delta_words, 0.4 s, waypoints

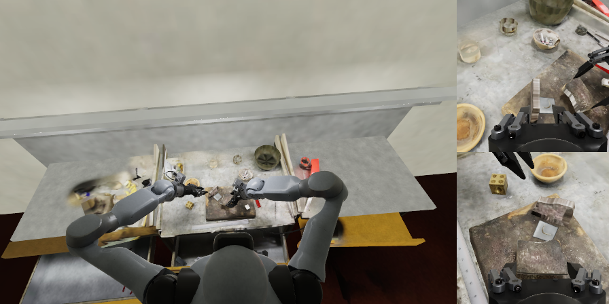R -27 1189 593, -48 85 23, 39 -3 92, 75. L -161 1122 620, 57 73 38, 69 -18 -70, 34. Camera 1258, -2 78 63, 100 2 0

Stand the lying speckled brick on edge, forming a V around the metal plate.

R left 16 up 69 near 39 tipaway 17 ccw 10 tipleft 12 close 14 L right 27 up 24 near 42 tipnear 19 tipright 23 open 1
